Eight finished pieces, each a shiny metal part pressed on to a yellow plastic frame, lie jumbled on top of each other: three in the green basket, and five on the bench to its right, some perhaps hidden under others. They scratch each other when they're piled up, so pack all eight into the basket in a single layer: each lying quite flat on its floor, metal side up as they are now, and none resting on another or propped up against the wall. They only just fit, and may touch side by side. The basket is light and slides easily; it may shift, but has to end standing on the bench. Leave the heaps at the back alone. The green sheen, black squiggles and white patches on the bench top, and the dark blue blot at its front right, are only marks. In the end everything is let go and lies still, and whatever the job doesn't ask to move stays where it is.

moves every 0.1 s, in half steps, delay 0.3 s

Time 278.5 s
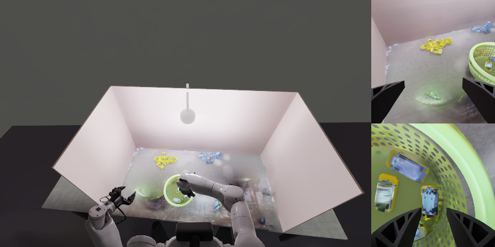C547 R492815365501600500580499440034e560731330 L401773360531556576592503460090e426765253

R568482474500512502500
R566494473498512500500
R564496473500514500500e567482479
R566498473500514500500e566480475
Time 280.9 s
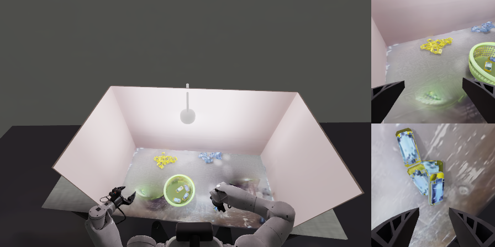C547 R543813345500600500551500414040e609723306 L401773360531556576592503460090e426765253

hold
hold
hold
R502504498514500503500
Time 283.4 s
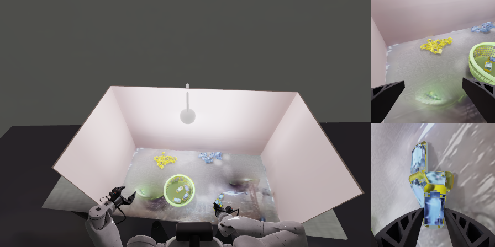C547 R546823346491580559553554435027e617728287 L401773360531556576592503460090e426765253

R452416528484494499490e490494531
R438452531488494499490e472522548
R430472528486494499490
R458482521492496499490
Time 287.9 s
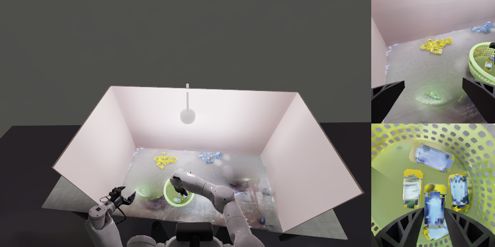C547 R480820370499600500570501429027e545732329 L401773360531556576592503460090e426765253

R500508500
R500506500500498500514
R500506498500498500507
R502504498
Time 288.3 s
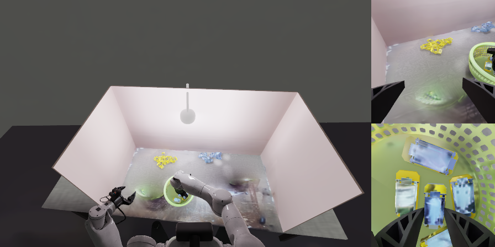C547 R481825370500600500570500429027e542735327 L401773360531556576592503460090e426765253

hold
hold
hold
hold
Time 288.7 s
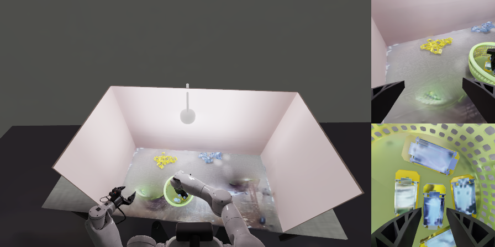C547 R480826370500600500571500429034e542735326 L401773360531556576592503460090e426765253

R500478500
R500456500
R504424502504500498500
R508406499506498496500
R534410493508496495508
R561424485508496495508
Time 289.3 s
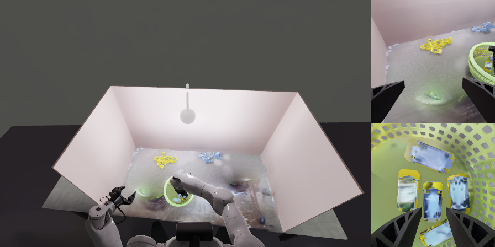C547 R481820369501600500571499430034e545733328 L401773360531556576592503460090e426765253

R575458482507496493500
R573482482506496496500e575468506
R568496478504496496500e568466503
R573496484506496494500
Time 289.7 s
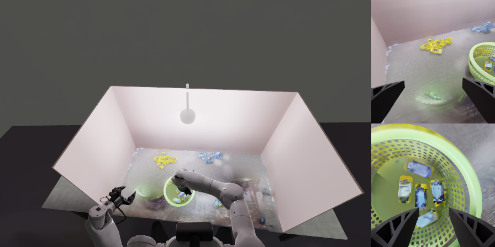C547 R489804367505600505572500431041e558727331 L401773360531556576592503460090e426765253

R572498478506496494500
R571498480506498496500
R569498480506498496500
R571500480506498496500e559468485
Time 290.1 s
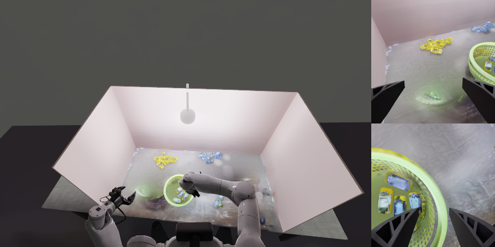C547 R504803363508599508575500433041e571722331 L401773360531556576592503460090e426765253

R568500478504498496500e555464486
R573506480506498494500
R570512478506498496500
R566514477504498496500
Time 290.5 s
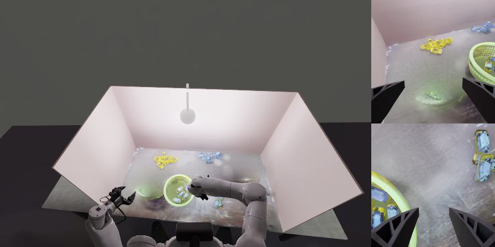C547 R517803359511599513576500435041e584719328 L401773360531556576592503460090e426765253

R563522481504498496500
R555526482504498496500e533484481
R549526482502498496500e525482486
R541520487504498496500
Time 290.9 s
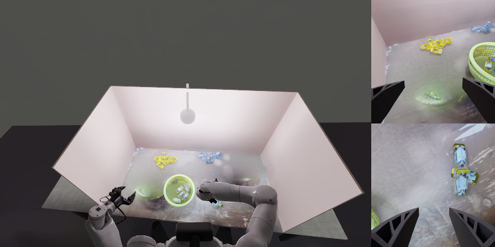C547 R530805355514598516577500436041e593716324 L401773360531556576592503460090e426765253

R523510492
R515510493
R514512495
R517514493500500500500
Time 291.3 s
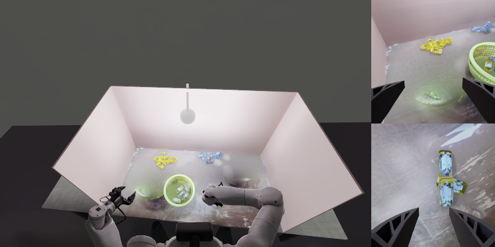C547 R540810353516597519578499437041e599714320 L401773360531556576592503460090e426765253

R513512493502498498500
R511510493e502492500
R509508493e502490502
R508504497
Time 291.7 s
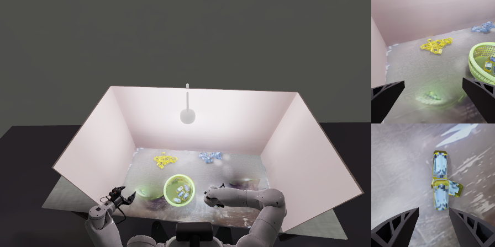C547 R543813352517597520578500438041e600714319 L401773360531556576592503460090e426765253

R508504497
R508506497
R506504498
R504502498
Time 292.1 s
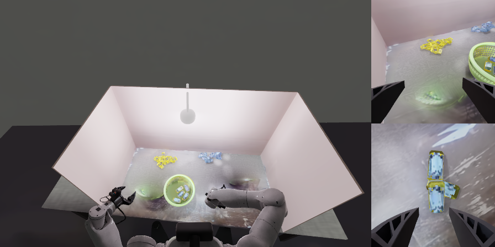C547 R544814351517596521579499438041e601713318 L401773360531556576592503460090e426765253

hold
hold
hold
R502516500504498498500
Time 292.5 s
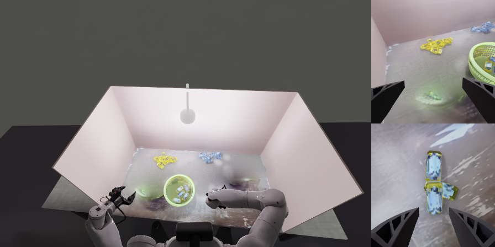C547 R546815351517596521578499438041e601714318 L401773360531556576592503460090e426765253

R502532500506496498500
R506540502
R511538509502498498500
R509528509
R504520506
R502510506500500500473
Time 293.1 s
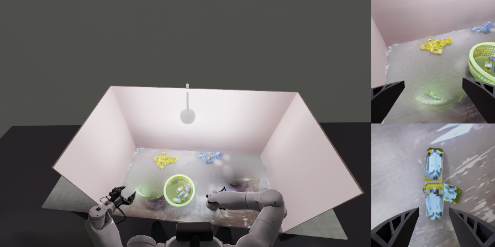C547 R546820351517596523580500439041e600716318 L401773360531556576592503460090e426765253

R502504502500500500473
R500500500500500500485
R500500500500500500488
R500500500500500500488
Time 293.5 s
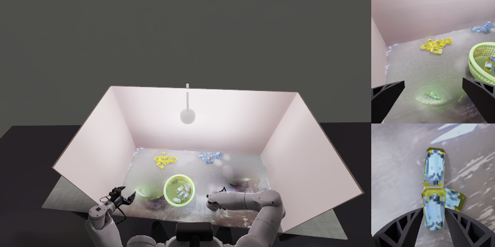C547 R547825353518595524580500440028e599718318 L401773360531556576592503460090e426765253

R500500500500500500488
R500478500
R500454500500502500490
R490424505496514504490
R480406506493526509490
R457422517495526510490
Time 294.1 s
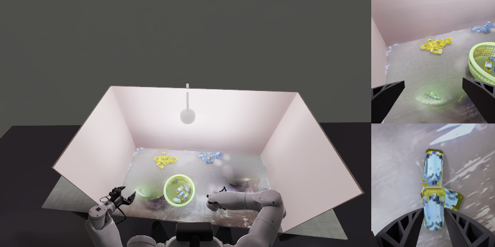C547 R548822352518595524580500440027e600716318 L401773360531556576592503460090e426765253

R441448519495524508490
R437462517494520506490
R433478521497520508490
R430492522497520508490
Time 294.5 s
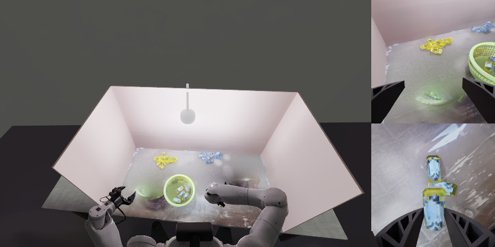C547 R544808353517597516570500429027e601711318 L401773360531556576592503460090e426765253

R427500518495520508490
R425500518497520508490e449538520
R427500518497522508490e449542516
R425502514495522510490
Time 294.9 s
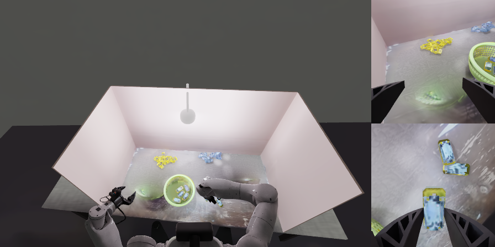C547 R529804356514599509557500418027e592714325 L401773360531556576592503460090e426765253

R425500516495522508490
R425500516497522508490
R425500516497520510490e446536504
R427502516497520510490e446540500
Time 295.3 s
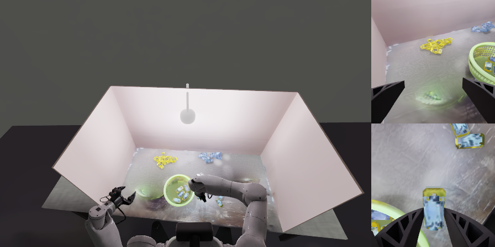C547 R515804359509599504544500410027e581720328 L401773360531556576592503460090e426765253

R425502514497522510490
R425500516497522510490
R425500516497522510490
R427500516499522510490
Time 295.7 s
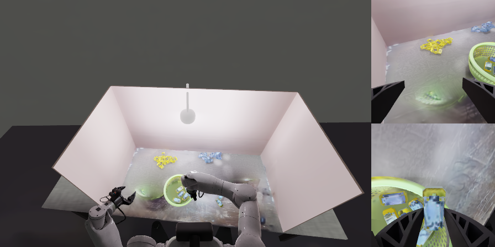C547 R502805362504600502532500405027e572726330 L401773360531556576592503460090e426765253

R427500514499520510490e439530491
R427502514497520510490e437530487
R429502510497520510490
R441500511499518508490
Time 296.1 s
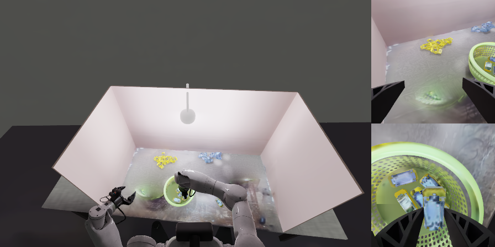C547 R486805366497600501515501401027e559730330 L401773360531556576592503460090e426765253

R452500508498514506490
R474500504498508504490
R478498502500506504490
R478500506500508504490
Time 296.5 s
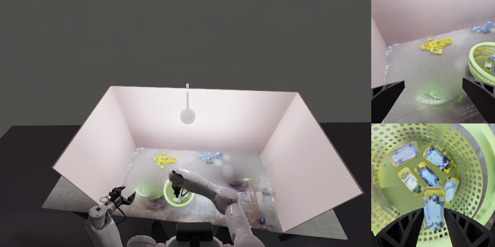C547 R473805369491600500502501400027e548734328 L401773360531556576592503460090e426765253

R474500502498508504490
R480498504498506502490
R482498499498504502490
R486498501500504502490
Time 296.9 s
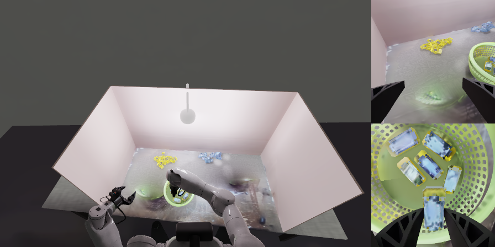C547 R469806370488599501497501400027e544736326 L401773360531556576592503460090e426765253

R486500503
R486500499498504504490
R486498501500504502490
R490498501
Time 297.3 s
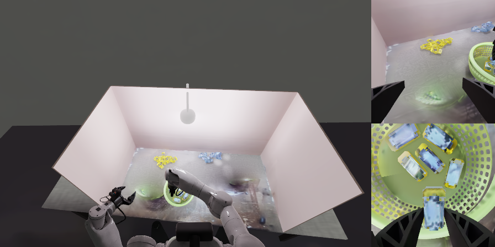C547 R466806371488599502495501400027e541737325 L401773360531556576592503460090e426765253

R492498497
hold
hold
hold
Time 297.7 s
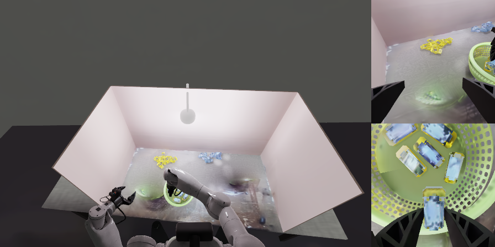C547 R464806371487599502493501400027e538738324 L401773360531556576592503460090e426765253

hold
R498518500
R498538500498502502490
R500558496
R500568496
R498544496
R498534496
